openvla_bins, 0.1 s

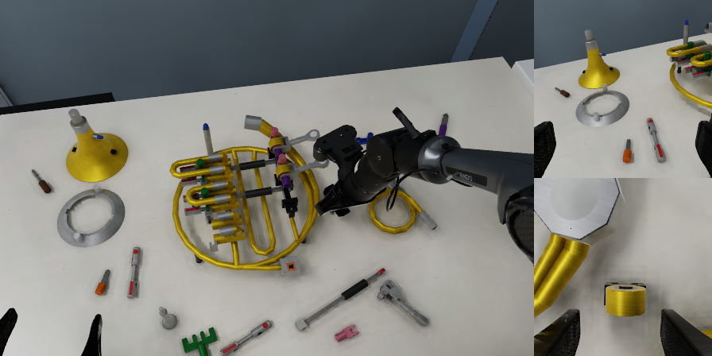R 142 39 800, -14 35 92, 84 -45 30, 54. L -271 185 557, 1 -68 73, 99 10 9, 100. Camera 736, 0 -55 -83

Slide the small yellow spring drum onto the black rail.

128 129 132 129 129 129 139 128 128 128 128 128 128 255
